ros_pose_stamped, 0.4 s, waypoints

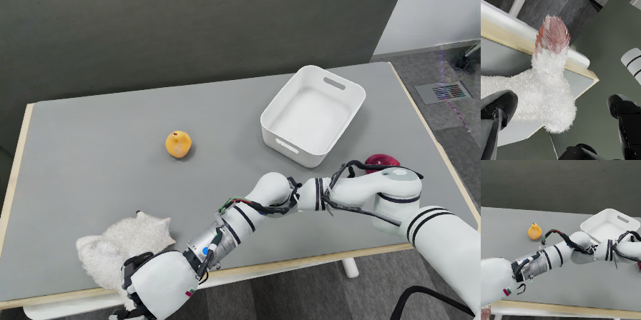R 220 424 145, 32 63 -71, -53 74 42, 93, tips 28 12 151, 27 136 163, 0 67 90, -19 65 80, -38 66 75. Camera 88 271 758, 47 -16 -87, -32 -95 0
pose: {position: {x: 0.2199, y: 0.4235, z: 0.1451}, orientation: {x: -0.213, y: 0.900, z: 0.291, w: 0.245}}
gripper: {position: 0.0930}
thumb: {thumb_x: 0.0278, thumb_y: 0.0123, thumb_z: 0.1513}
index: {index_x: 0.0268, index_y: 0.1357, index_z: 0.1626}
middle: {middle_x: -0.0002, middle_y: 0.0671, middle_z: 0.0895}
ring: {ring_x: -0.0189, ring_y: 0.0651, ring_z: 0.0800}
little: {little_x: -0.0381, little_y: 0.0656, little_z: 0.0755}

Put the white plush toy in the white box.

pose: {position: {x: 0.2117, y: 0.4325, z: 0.1427}, orientation: {x: -0.246, y: 0.891, z: 0.282, w: 0.257}}
